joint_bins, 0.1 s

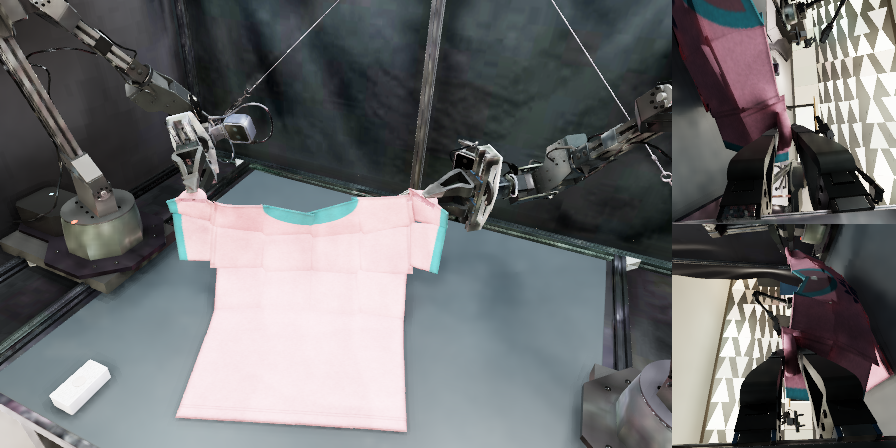R joints -56 24 22 85 93 -52, 179 -86 187, -64 77 0, 6 5 -100, 11. L joints 71 -13 59 -56 96 66, 35 266 180, -70 -65 -29, -36 -4 93, 11. Camera -472 -222 588, 74 34 -57, 43 -90 2

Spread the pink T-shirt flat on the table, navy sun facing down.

128 129 129 130 127 128 0 129 131 128 129 128 129 0
